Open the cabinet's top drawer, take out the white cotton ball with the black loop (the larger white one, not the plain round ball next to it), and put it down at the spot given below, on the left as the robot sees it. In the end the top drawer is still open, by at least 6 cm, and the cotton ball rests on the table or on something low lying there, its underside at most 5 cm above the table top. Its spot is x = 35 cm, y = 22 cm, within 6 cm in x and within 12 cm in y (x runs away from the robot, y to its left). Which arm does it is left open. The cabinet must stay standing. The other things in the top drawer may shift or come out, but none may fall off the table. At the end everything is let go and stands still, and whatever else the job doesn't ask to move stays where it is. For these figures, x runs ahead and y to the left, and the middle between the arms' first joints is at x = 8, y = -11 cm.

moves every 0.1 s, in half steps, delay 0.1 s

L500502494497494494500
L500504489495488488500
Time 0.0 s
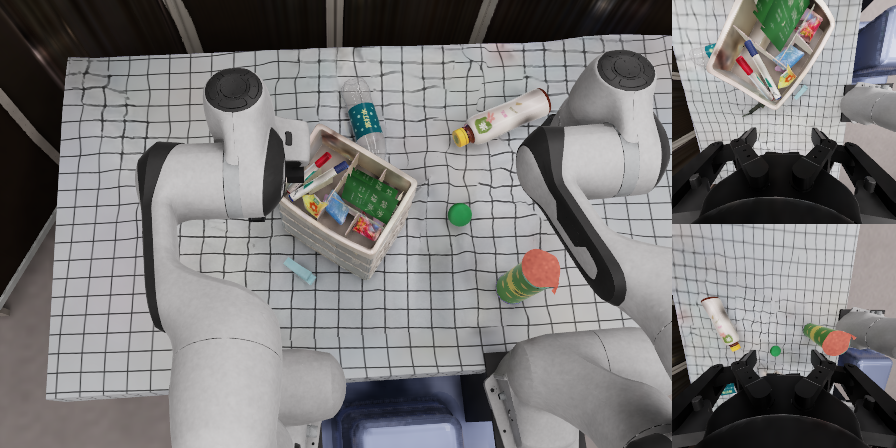C573 R592762351501600495508495400085e600673237 L470759346499600498503498400085e474673229

L501510475488470473500
L500514459482454460500
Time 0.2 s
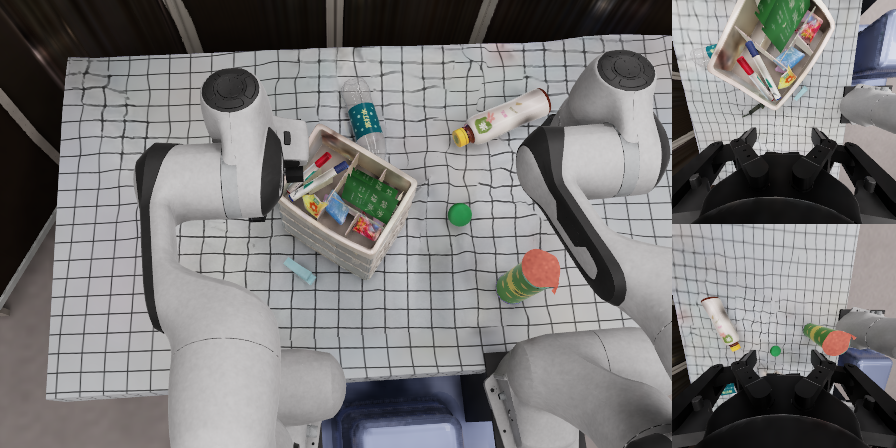C573 R592762351501600495508495400085e600673237 L470759345502600498505497400085e474673229

L500520450475444450500
L502524446471440445500
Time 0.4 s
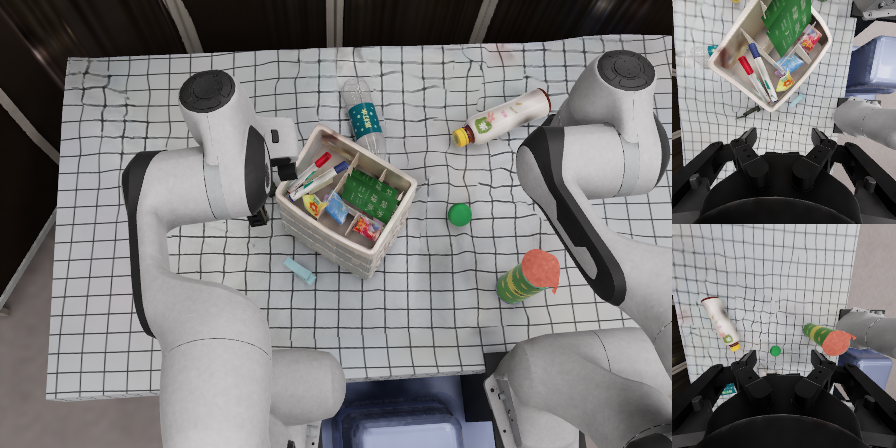C573 R592762351501600495508495400085e600673237 L471760342513599494516492402085e474673229

L509532451465440442500
L516536455461440441500
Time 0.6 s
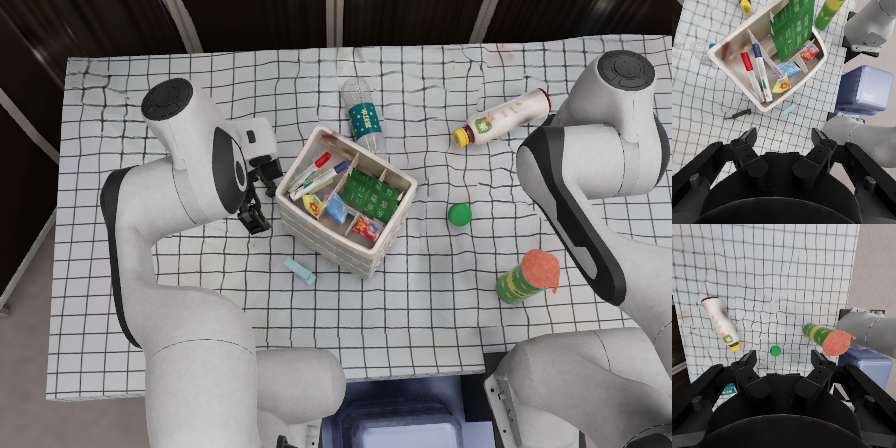C573 R592762351501600495508495400085e600673237 L470761339528596491529483406085e473673229

L521542464455444440500
L525544471453448440500
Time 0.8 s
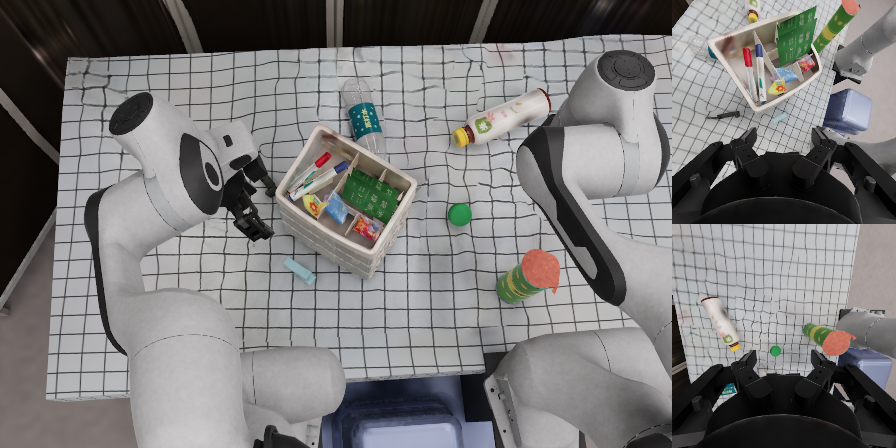C573 R592762351501600495508495400085e600673237 L471763335543589489539470413085e472672231

L529548478447450440500
L530550483446452439500
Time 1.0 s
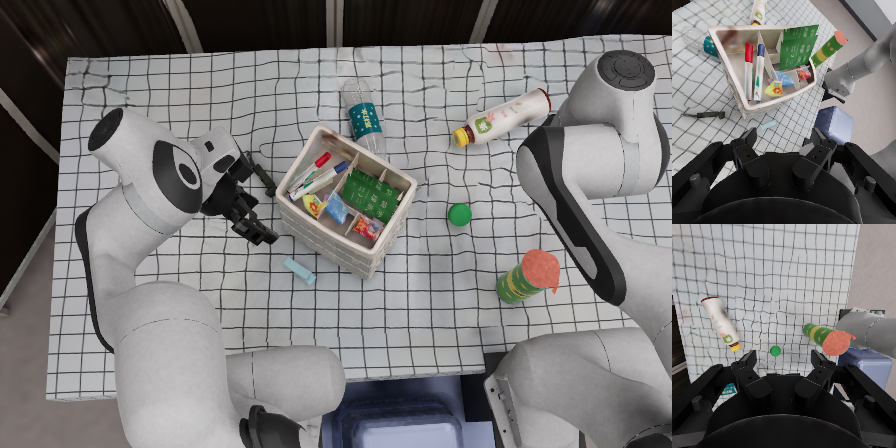C573 R592762351501600495508495400085e600673237 L474766332562578486545451425085e470670237

L530550486443454438500
L529552487443456438500
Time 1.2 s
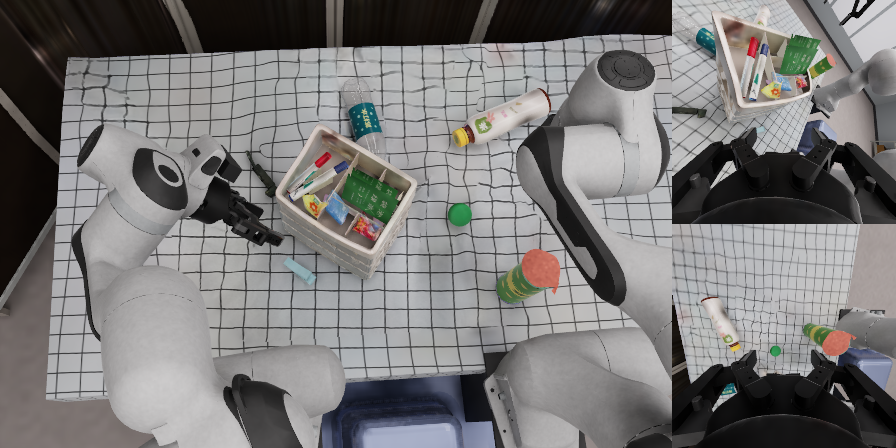C573 R592762351501600495508495400085e600673237 L476768331571568485544439434085e469668242

L529550487444456437500
L527550488443456436500
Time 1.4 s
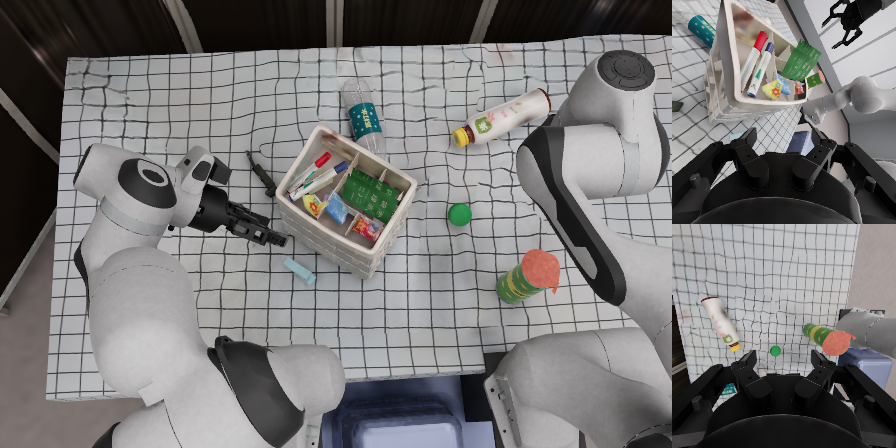C573 R592762351501600495508495400085e600673237 L478772330583555486541425448085e466667251

L524550488443454436500
L524552488444454437500
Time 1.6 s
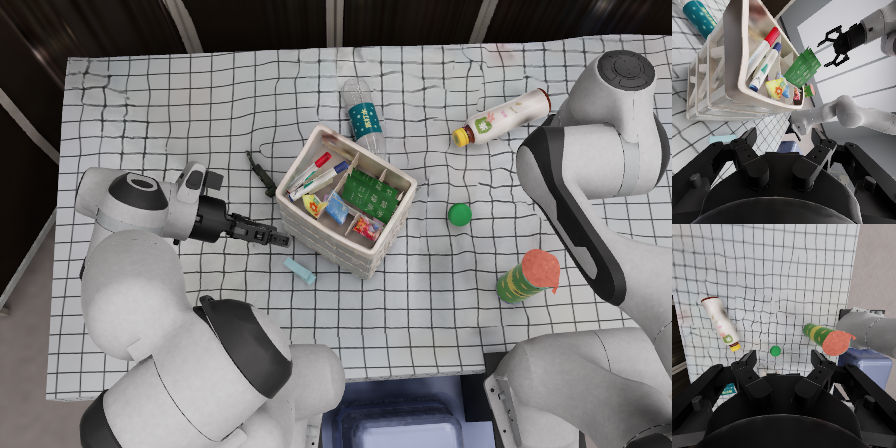C573 R592762351501600495508495400085e600673237 L481775329591539490533413463085e463666261

L520550489448458442500
L519546491454462445500
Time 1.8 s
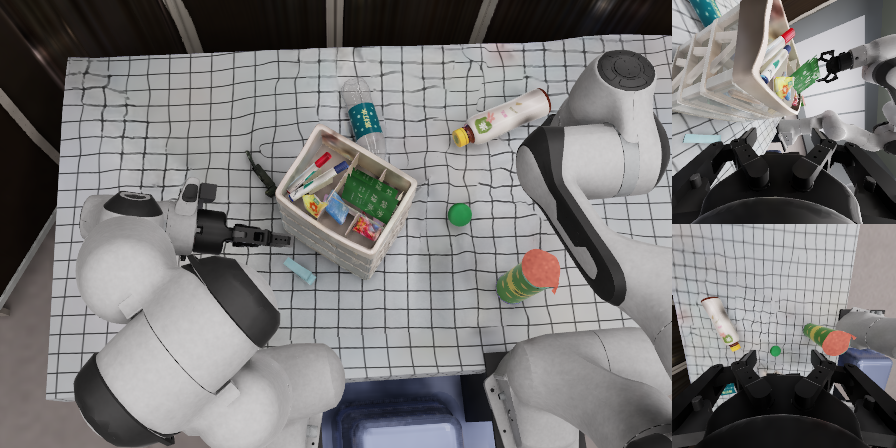C573 R592762351501600495508495400085e600673237 L483778328597524496523405479085e461667272

L512538495466470455500
L506530497477478467500
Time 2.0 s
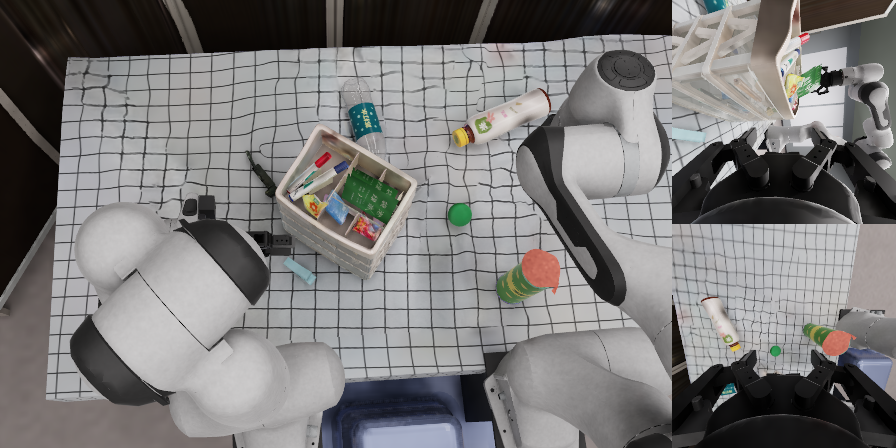C573 R592762351501600495508495400085e600673237 L485780327599511503512401492085e458669282

L501520499488486478500
L497508503495492486500
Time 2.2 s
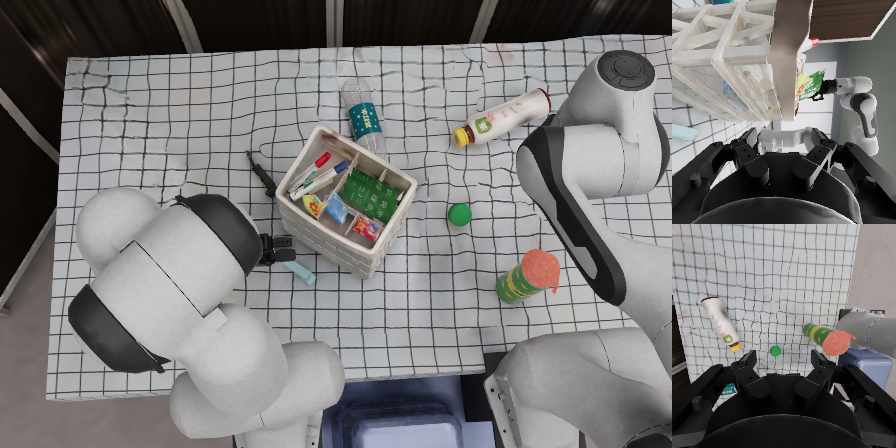C573 R592762351501600495508495400085e600673237 L486783326600505508505400499085e456671289

L496502504500494492500
L494498505500496494500
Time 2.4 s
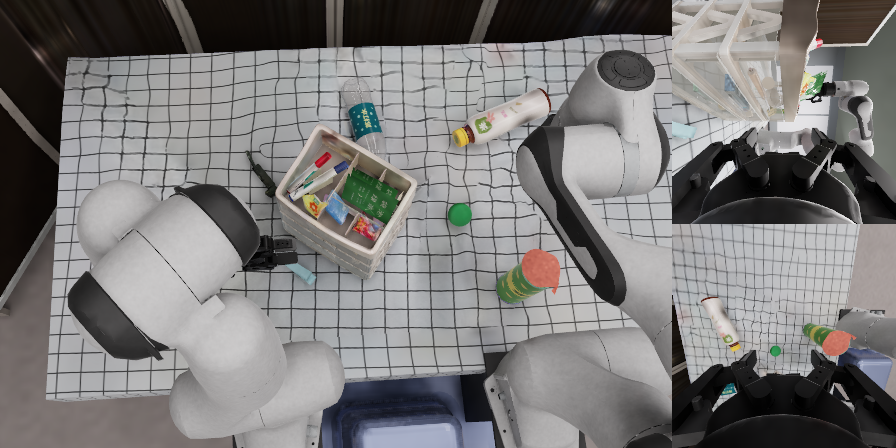C573 R592762351501600495508495400085e600673237 L486784326600502509502400501085e455672292

L494498505502496496500
L494498505502496496500
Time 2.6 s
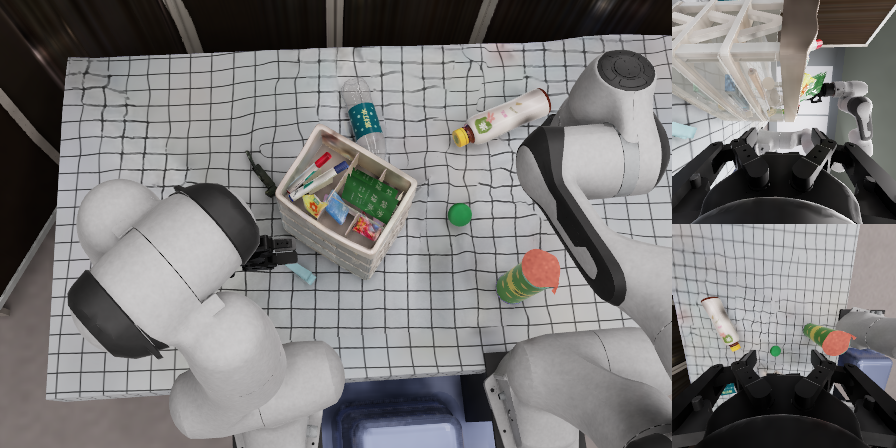C573 R592762351501600495508495400085e600673237 L486784326600502509502400501085e455672292

L496500504
hold
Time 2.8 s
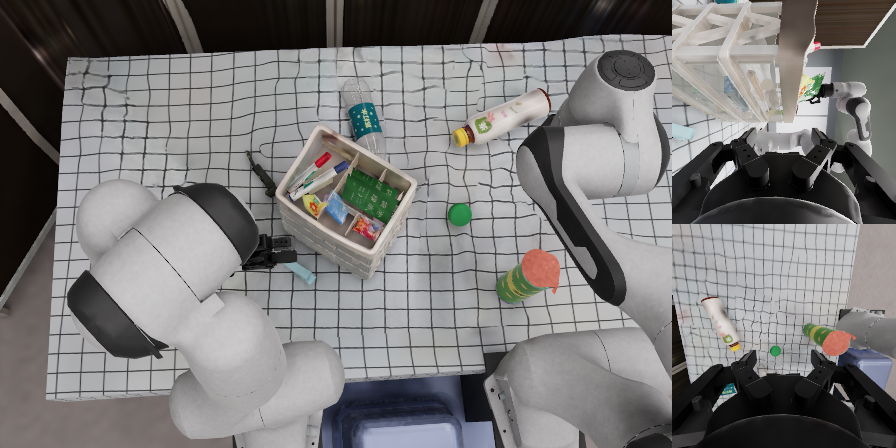C573 R592762351501600495508495400085e600673237 L485783327599501510501400500085e455672293

hold
hold
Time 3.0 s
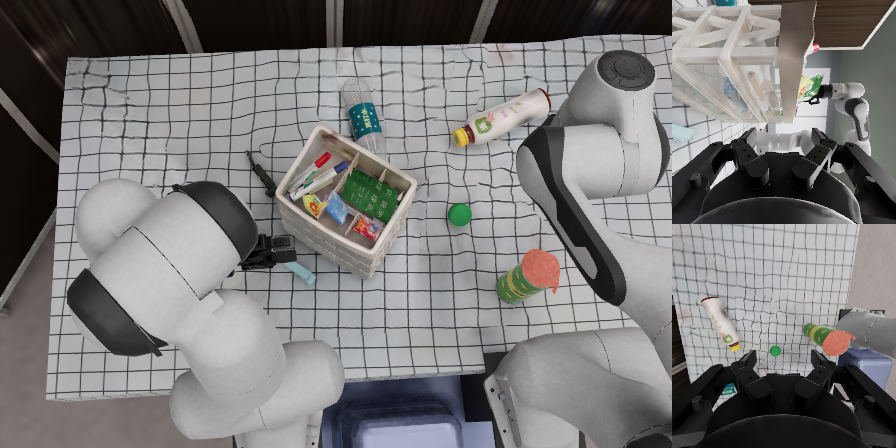C573 R592762351501600495508495400085e600673237 L485783327599501511501400500085e455673293

hold
hold
